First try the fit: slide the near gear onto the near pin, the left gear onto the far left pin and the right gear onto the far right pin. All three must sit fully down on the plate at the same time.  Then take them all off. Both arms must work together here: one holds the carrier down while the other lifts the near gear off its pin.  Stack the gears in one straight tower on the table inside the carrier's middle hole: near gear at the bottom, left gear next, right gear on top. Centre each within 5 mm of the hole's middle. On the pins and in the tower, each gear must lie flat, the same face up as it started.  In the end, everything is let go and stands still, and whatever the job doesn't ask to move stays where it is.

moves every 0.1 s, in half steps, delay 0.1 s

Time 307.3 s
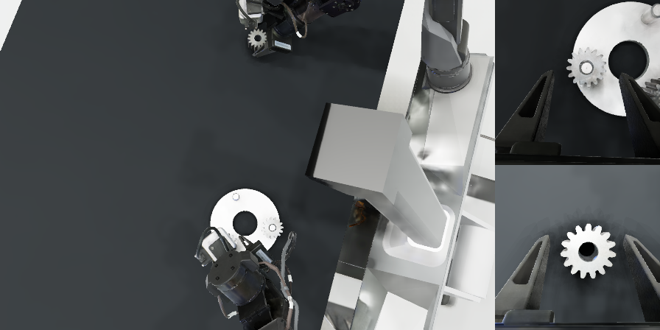C580 R503724354442581497495500600060 L491709243468583547582499557052

R504502501 L501476418501520504500
R504502501 L501492435501512502500
R504502501 L500498452498506501500
L499498475
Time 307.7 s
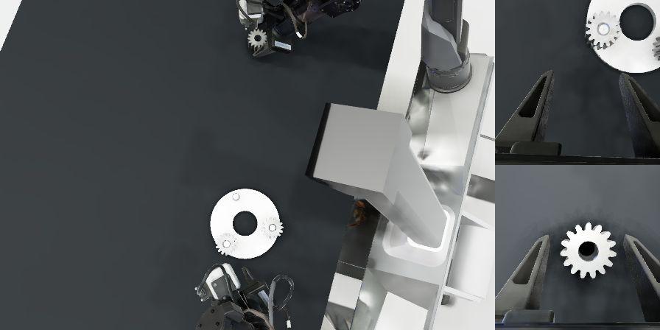C580 R503724355442581497495500600060 L491706232473581552589500546052

L500500487
L503500497
L503502497
L504502499
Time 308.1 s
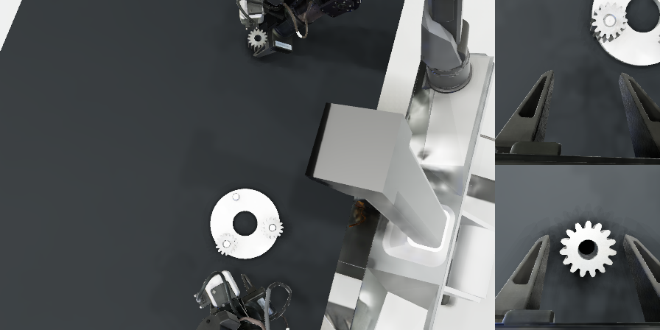C580 R503724355442582497495500600060 L491706230473582551588500547053

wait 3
R500500500500500500472
R500500500500500500472
R500500500500500500483
R500500500500500500491
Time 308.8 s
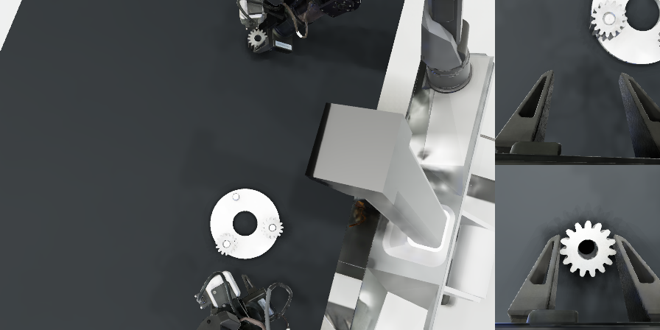C580 R503725355442582497495500600042 L491706230473582551588500547053

R500500500500500500491
R500500500500500500491
R494488500
R486476502
R490458501
R490438501
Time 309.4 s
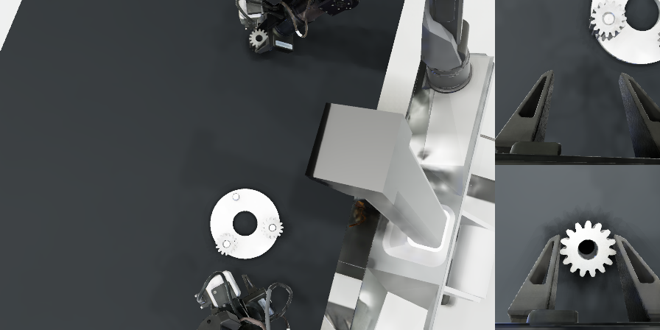C580 R504723354446584496495501600042 L491706230473582551589500546053

R489428483502498506490
R487430464502496508490
R485450421500488508490
R484466390498480507490
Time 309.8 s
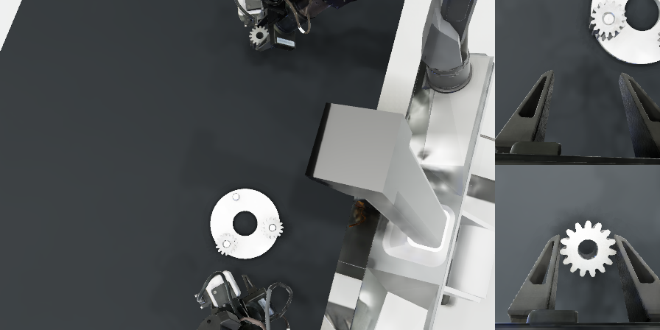C580 R504713348445583497493499600042 L491706230473582551589500546053

R487482364497474505490
R486490360497476505490
R486492356497476503490
R486494356497476503490
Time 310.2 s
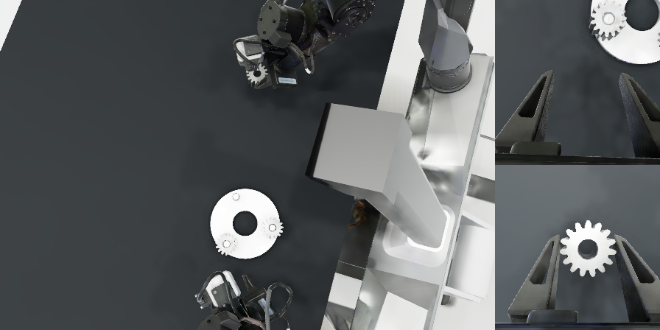C580 R502712324445583489478499598042 L491706230473582551589500546053

R488494355497476503490
R488496355498478501490
R490496355498478501490
R491498357499476502490
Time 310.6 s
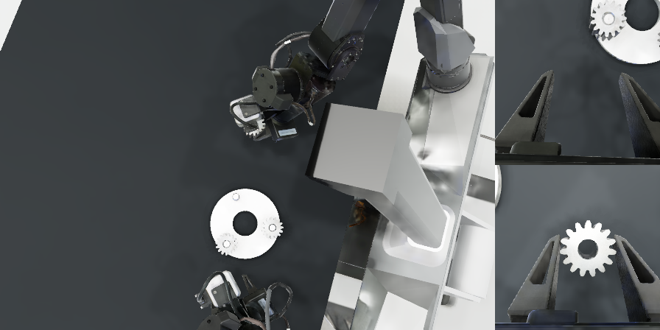C580 R501712297448583480464499593042 L491706230473582551589500546053

R491498371499480502490
R493498385498484501490
R494496418498490501490
R494494443499492502490
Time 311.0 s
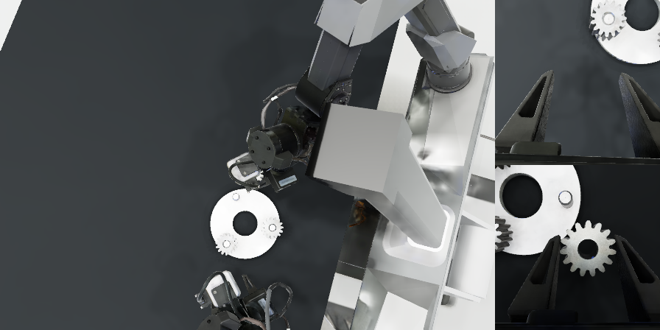C580 R500712277451583474453500588042 L491706230473582551589500546053

R494492473
R494490485
R494490495
R494490495
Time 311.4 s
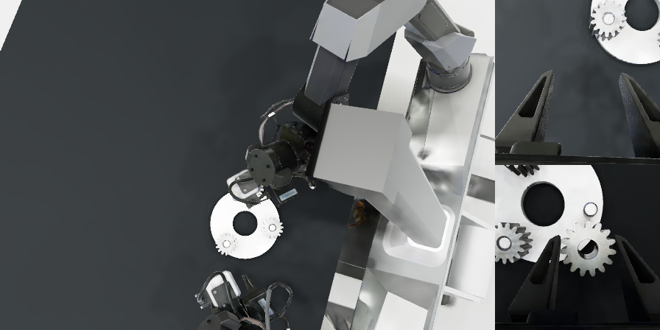C580 R500713274451583473451500587042 L491706230473582551589500546053

R494490495
R494490495
R495492497
R496494499
R498496499
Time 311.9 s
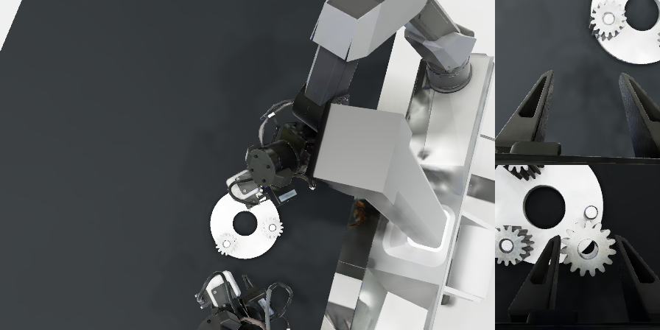C580 R500712273451583473452500587042 L491706230473582551589500546053

R498496499
hold
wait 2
R484500496
R471500492
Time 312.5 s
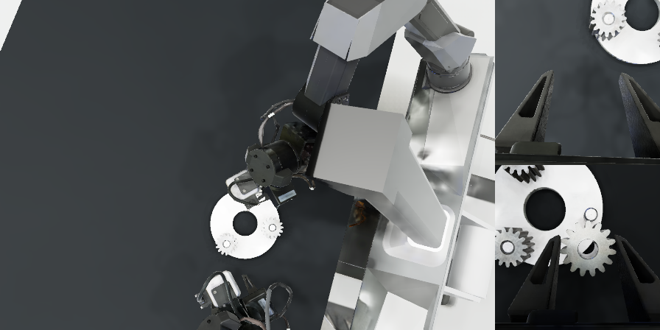C580 R499711273450582473452499588042 L491706230473582551589500546053

R464508490
R466518491
R482526495
R493530498
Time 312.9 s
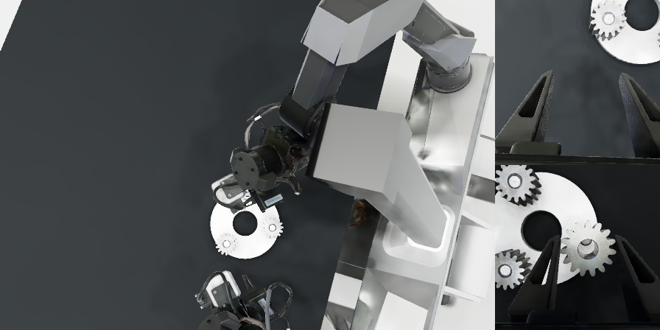C580 R493712271449582473452499588042 L491706230473582551589500546053

R502524499
R504516501
R504510501
R504508501
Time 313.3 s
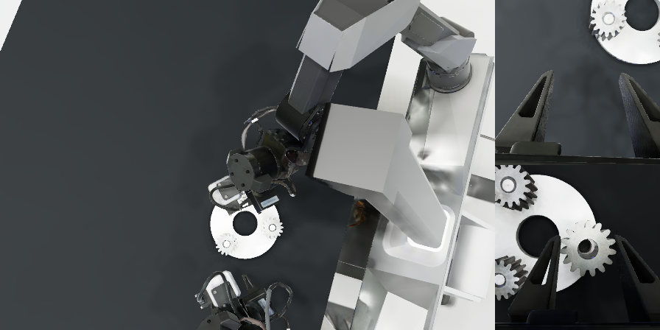C580 R492714271449582473452499588042 L491706230473582551589500546053

R504508499
R502506499
R500504500
hold
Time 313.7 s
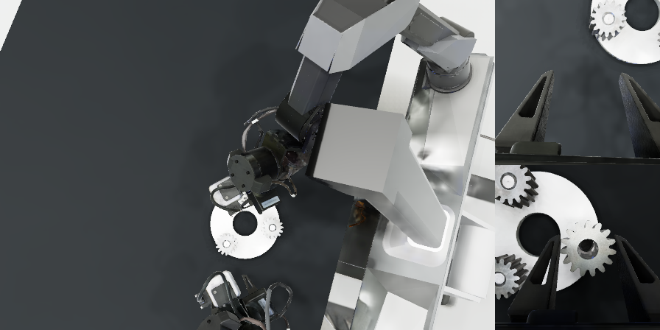C580 R493714271450582473452499588042 L491706230473582551589500546053

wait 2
R502504501
R502506501
R500506500
R498506501
R498506501
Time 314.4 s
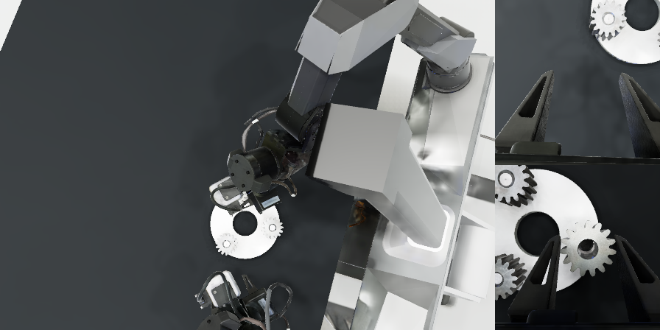C580 R493715271450582473452499588042 L491706230473582551589500546053

R498504501
R500506500
R500506500
R500508500
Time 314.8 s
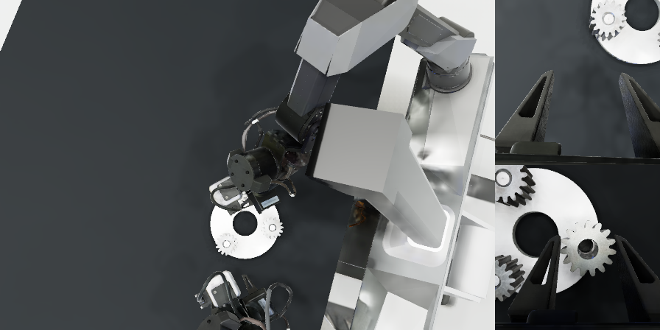C580 R492716271450582473452500588042 L491706230473582551589500546053

R500508500
R500510500
R500512500
R500514500
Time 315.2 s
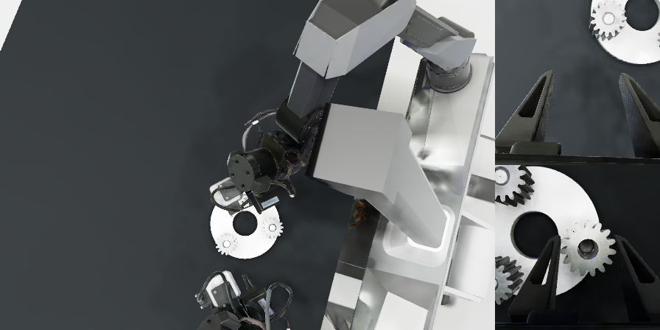C580 R492718271450582473452500588042 L491706230473582551589500546053

R500516500
R500512500
R500512500
R500512500
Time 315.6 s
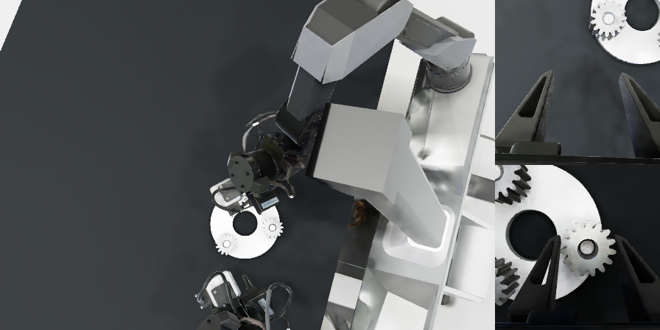C580 R493720271450582473452500588042 L491706230473582551589500546053

R498512501
R500510500
R500506500
hold
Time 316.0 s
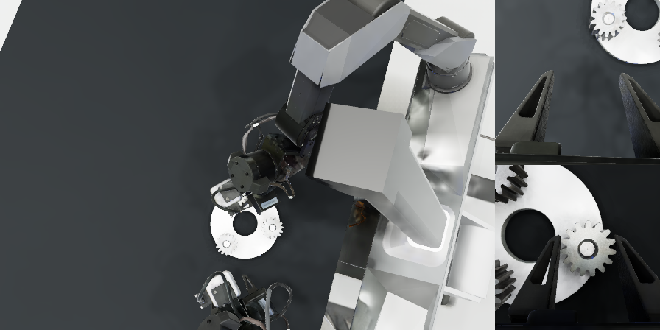C580 R493722271450582473452500588042 L491706230473582551589500546053

hold
hold
R498500501500500500514
R498500501500500500513
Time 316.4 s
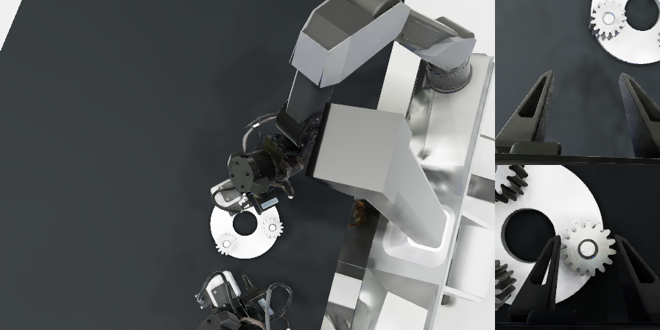C580 R492722271450582473452500588045 L491706230473582551589500546053

R500500500500500500509
hold
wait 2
R501492502
R501482502
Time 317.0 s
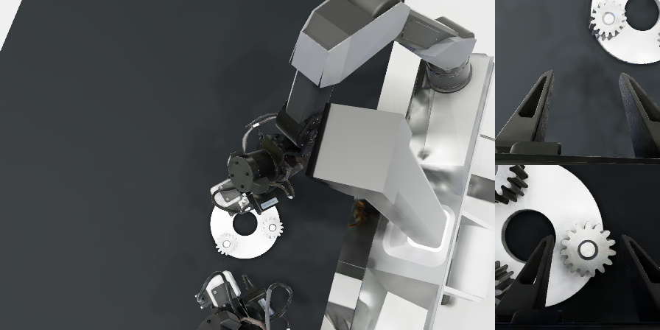C580 R492722271450582473452500588054 L491706230473582551589500546053

R500466500
R498454499
R508460498493494506500 L507504510500506500500
R518470497490484509500 L516506520498514501500
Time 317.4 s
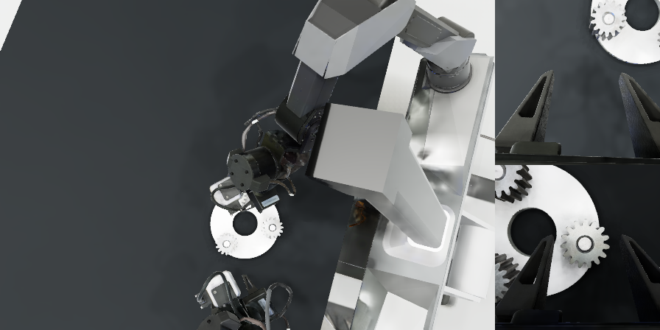C580 R492716271449581471451500587054 L492706231474582551589500546053

R529486500483468513488 L536514544496530499500
R531494499478456519488 L548520563495542497500
R532500509475454522484 L562526582493552496500
R534500511475454520490 L570532590491558497500
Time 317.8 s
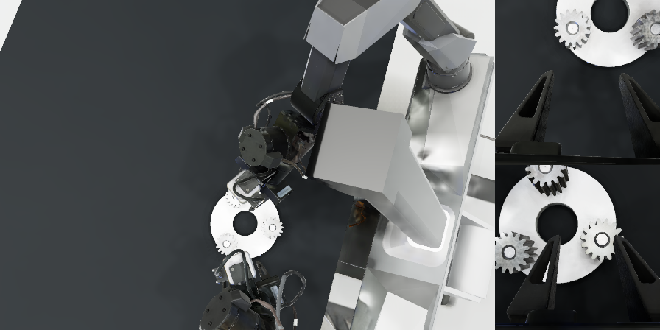C580 R498713269452568444426504568039 L500709241486583553597502523053

R536504510477454519486 L569534584493556496500
R534506509477454521490 L559536572492548494500
R532522509482464516480 L540532549493532496500
R530538510486472510485 L527526534495522497500
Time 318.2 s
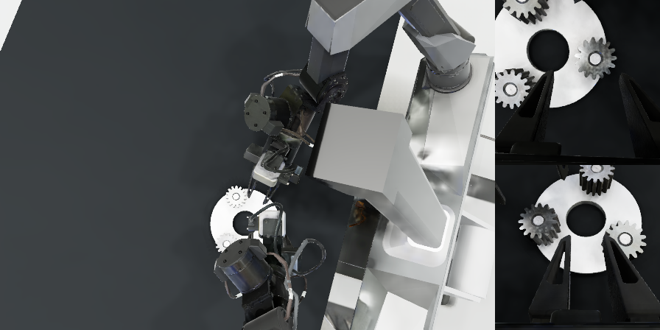C580 R504712270465549420408500540018 L510714254505586551600500491053

R523550506495486504482 L515516516498512499500
R514554504499498498489 L504506507
R508534500
R506520500
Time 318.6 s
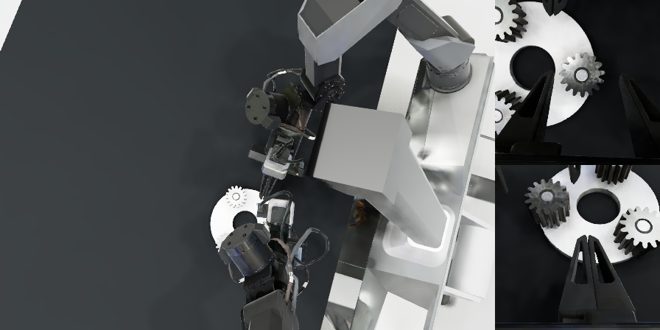C580 R507720270469546417406499535000 L512716256507587550599500486053

R504506499
hold
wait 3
R502508499 L498518501
R500512500 L496532501
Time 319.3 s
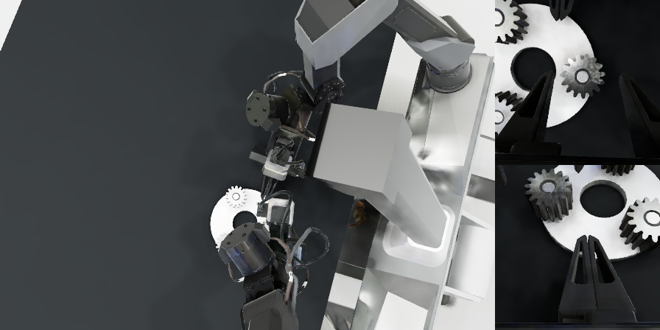C580 R507721270469546417406499535000 L512716257507586551599500485053

R502516499 L497540497
R502520499 L500540494
R502518501 L501524496
R502514501 L503512495
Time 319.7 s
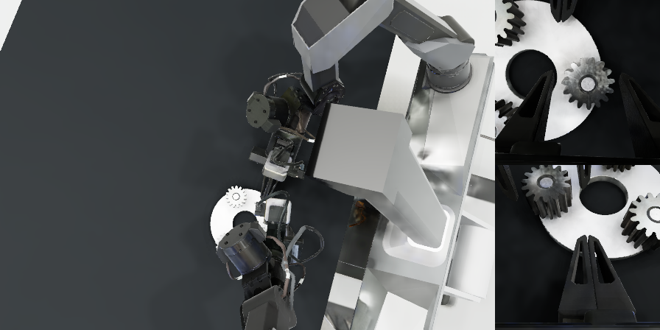C580 R507723270469546417406499535000 L511722257507586550599500485053

R503512503 L501504498
R503510503
R503510503
R502508501
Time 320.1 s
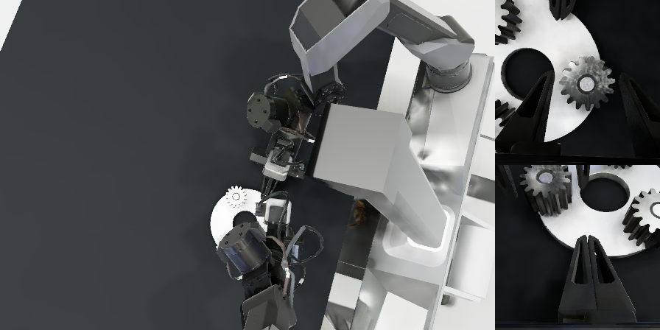C580 R508724270469545416406499534000 L511723257507586550599500485053

R502508501
R502508501
R502508501
R502506501
R502506501
R502506501
R502506501
R502506501
R502506501
R502506501 L500500500500500500479
R502506501 L500500500500500500479
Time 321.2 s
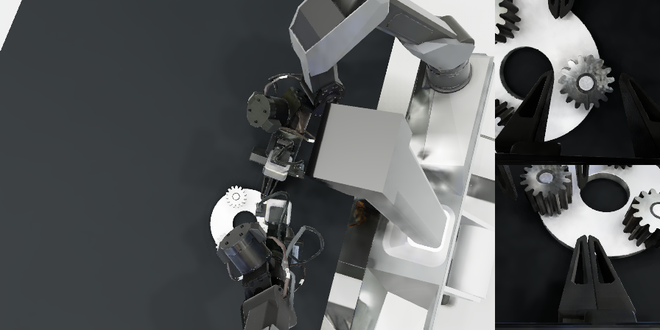C580 R508724270469545416406499534000 L512723256507586550599500485045

R502506501 L500500500500500500487
R502506501 L500500500500500500490
R502506501 L500500500500500500490
R502506501 L500500500500500500490
R502506501 L497494505
R502506501 L496488507
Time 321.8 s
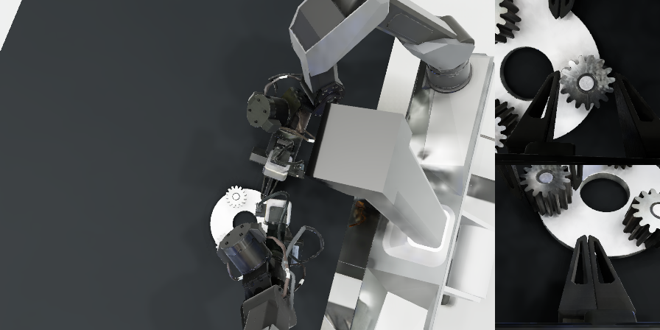C580 R508724270469545416406499534000 L511723256508586550599500485042

R502506501 L497476509
R502506501 L497468509
R502506501 L497456509
R502506501 L497450509
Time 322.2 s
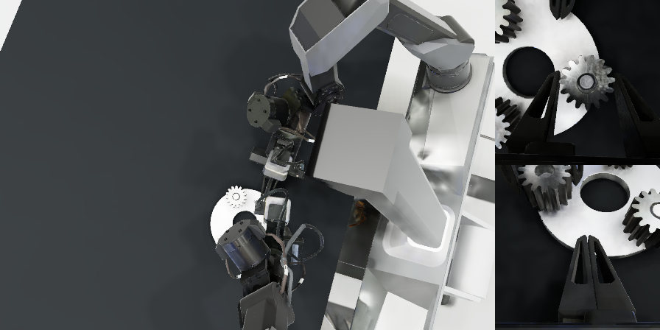C580 R508724270469545416406499534000 L511720256509588548599498485042

R502506501 L486448508505504503490
R502506501 L475448507505508503490
R502506501 L445466510505518503490
R502506501 L421482515504524501490
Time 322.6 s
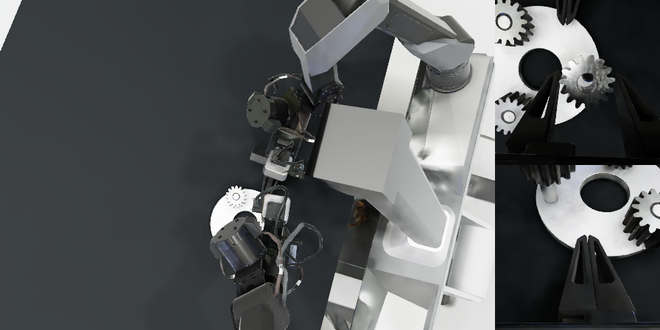C580 R508724270469545416406499534000 L508712257513587547597499476042

R502506501 L431516512502512501490
R502506501 L459544508
R502506501 L488548502
R502506501 L498538501
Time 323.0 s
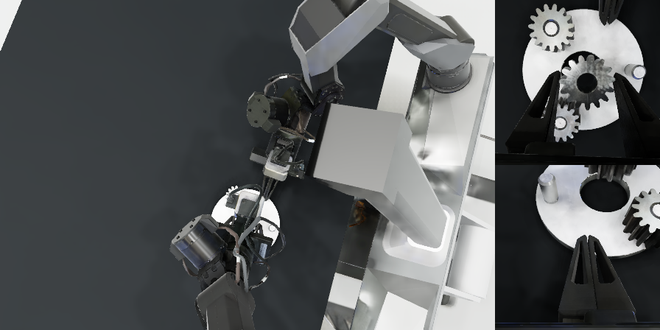C580 R508724270469545416406499534000 L499718258515587547596500471042

R502506501 L501522502
R502506501 L499514504
R502506501 L499506504
R502506501 L499500504
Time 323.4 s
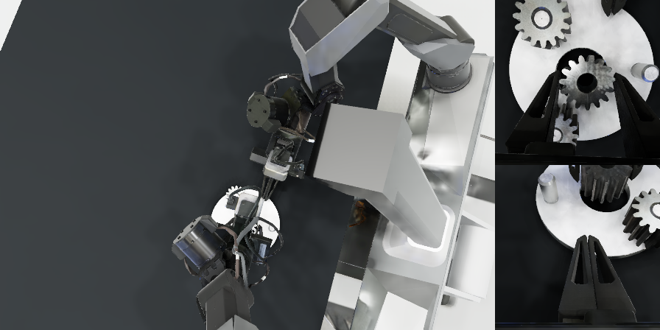C580 R508724270469545416406499534000 L499722258515587546596499471042

R502506501 L499496504
R502506501 L497494505
R502506501 L499494504
R502506501 L497494503
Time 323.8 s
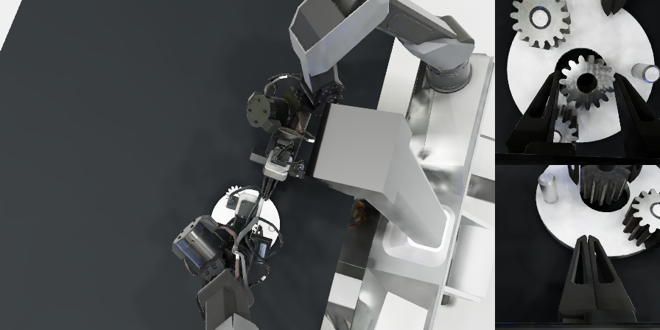C580 R508724270469545416406499534000 L499722258515587547596499471042

R502506501 L497496503
R502506501 L499496502
R502506501
R502506501
R502506501
R502506501
R502506501
R502506501 L498502501
R502506501 L498504501
R502506501 L498506501
R502506501 L498508501
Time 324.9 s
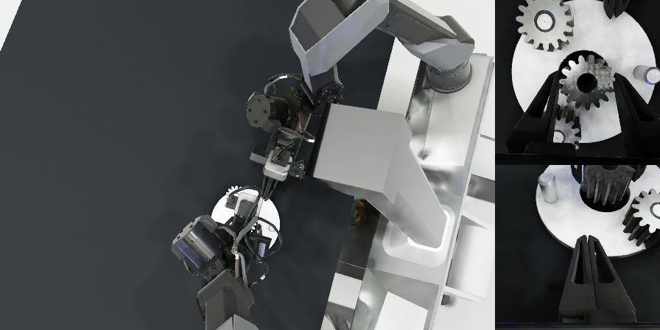C580 R508724270469545416406499534000 L498722259515587548596500471042

R502506501 L500510500
R502506501 L500510500
R502506501 L502510499
R502506501 L501512498
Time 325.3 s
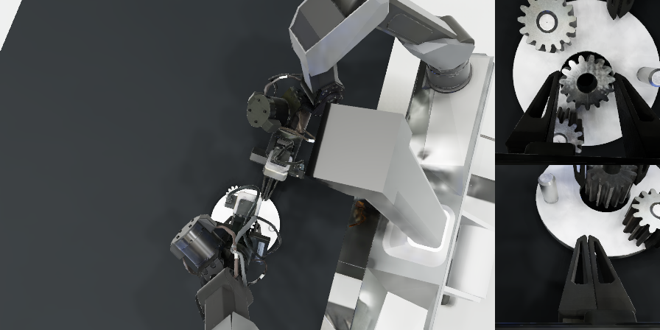C580 R508724270469545416406499534000 L498723259514587548596500471042

R502506501 L503514497
R502506501 L503514497
R502506501 L503512497
R502506501 L503508497
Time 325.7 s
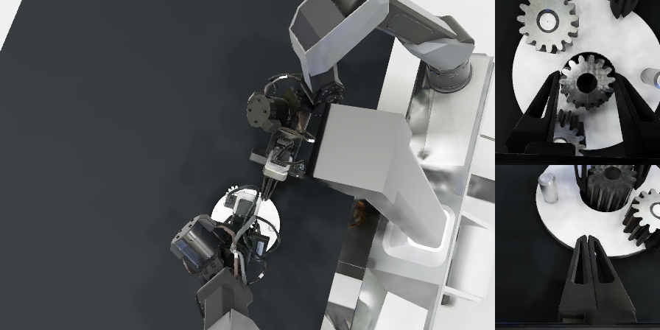C580 R508724270469545416406499534000 L498724259514587548596500471042

R502506501 L503506497
R502506501 L503504497
R502506501 L503504497
R502506501 L503504497
R502506501 L501502498
R502506501
R502506501
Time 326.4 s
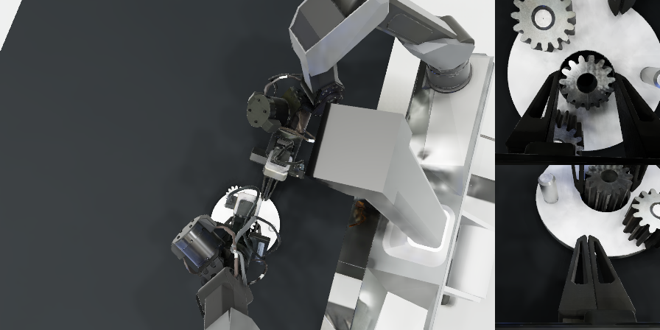C580 R508724270469545416406499534000 L498725259515587548596500471042

R502506501
R502506501 L500500500500500500514
R502506501 L502500499500502500512
R502506501 L500502500500500500509
R502506501 L499502498
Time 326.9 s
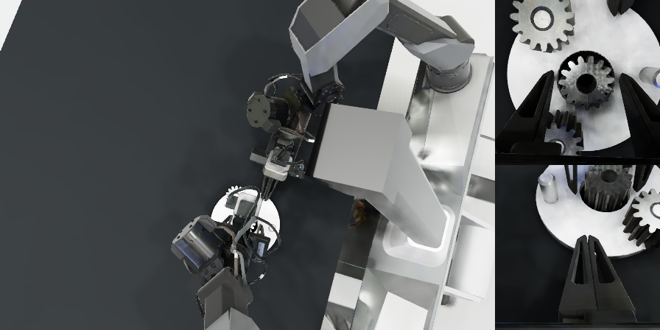C580 R508724270469545416406499534000 L498725259515587548595500470053

R502506501
R502506501
R502506501 L500490500
R502506501 L500480500
R502506501 L500466500
R502506501 L499456502
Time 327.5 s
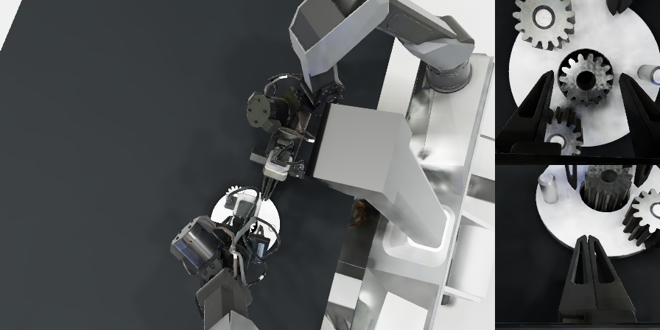C580 R508724270469545416406499534000 L498722258516587547596499471053

R502506501 L493454496502492501500
R502506501 L486458489504484501500
R502506501 L475474472509466502500
R502506501 L465488458511452501500
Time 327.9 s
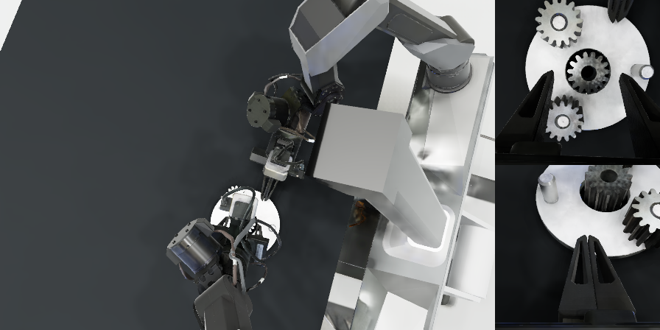C580 R508724270469545416406499534000 L495715257509585552598500483053

R502506501 L467502453508452500500
R502506501 L471506459506460500500
R502506501 L483512472504476501500
R502506501 L490514482502486501500
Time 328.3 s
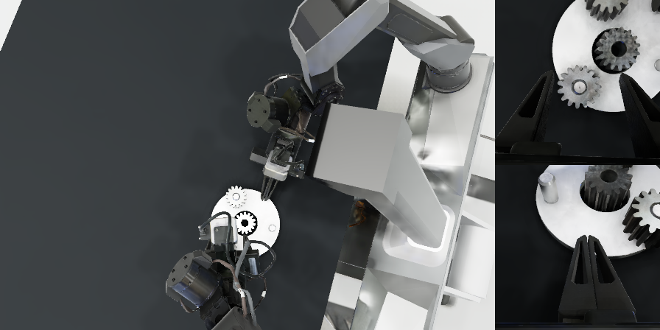C580 R508724270469545416406499534000 L490716249494582556600500510053

R502506501 L498520492502494499500
R502506501 L501526496
R502506501 L501534498
R502506501 L503540497
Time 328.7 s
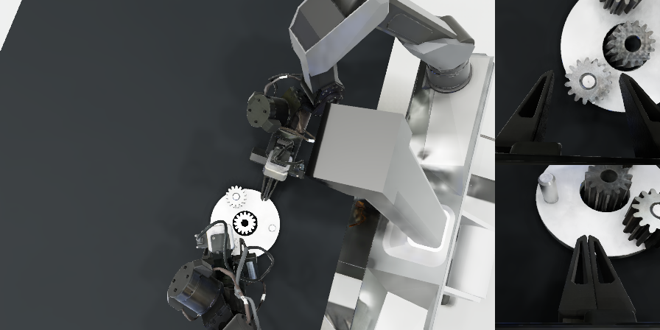C580 R508724270469545416406499534000 L489719249492581558599501513053

R502506501 L503528497
R502506501 L505516496
R502506501 L504504499
R502506501
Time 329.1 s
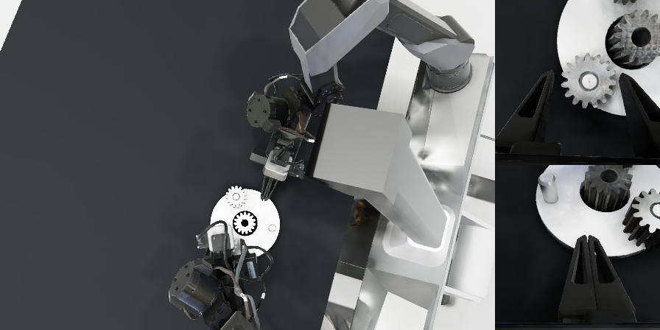C580 R508724270469545416406499534000 L489723248493582557599500513053

R502506501
R502506501
R502506501
R502506501
R502506501 L500500500500500500479
R502506501 L500500500500500500479
R502506501 L500500500500500500487
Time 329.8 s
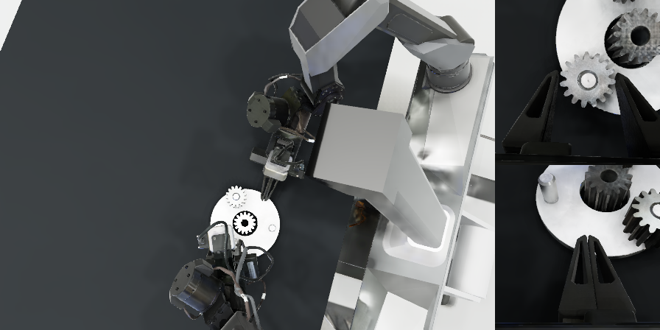C580 R508724270469545416406499534000 L489723248493582557599499513042

R502506501 L498500501500500500490
R502506501 L500500500500500500490
R502506501 L500500500500500500490
R502506501 L497494505
R502506501 L494488508
R502506501 L494478508
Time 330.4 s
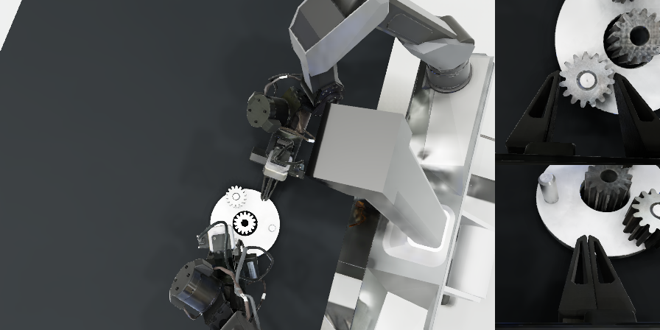C580 R508724270469545416406499534000 L489723248494582556599499513042

R502506501 L495468510
R502506501 L494456508
R502506501 L494450508
R502506501 L502450512503496503490
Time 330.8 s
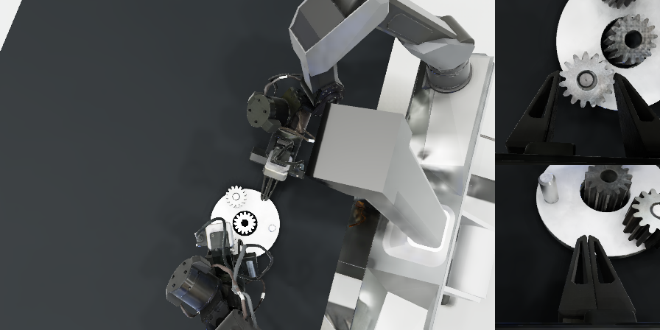C580 R508724270469545416406498534000 L489717249494583555599498513042

R502506501 L511450516503492503490
R502506501 L529462533505480503490
R502506501 L541474548505466503490
R502506501 L549492552505472503490
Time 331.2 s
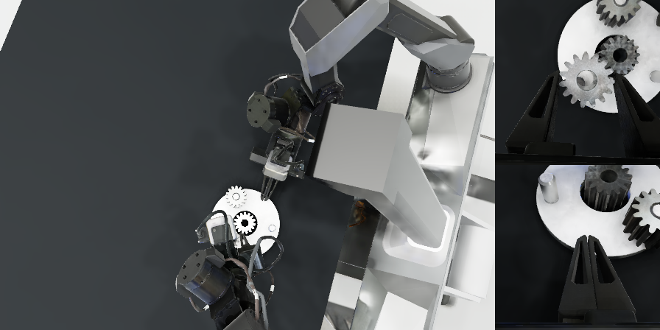C580 R508724270469545416406498534000 L492712253482583552595501531042

R502506501 L549504546504482501490
R502506501 L529518527504492499490
R502506501 L517526514
R502506501 L503524503
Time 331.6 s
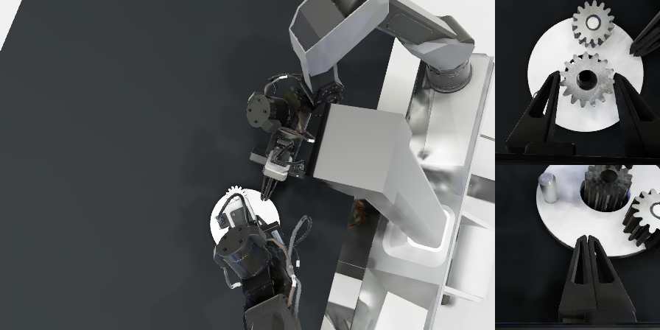C580 R508724270469545416406498534000 L498715258478582553592499538042

R502506501 L499520502
R502506501 L497510503
R502506501
R502506501
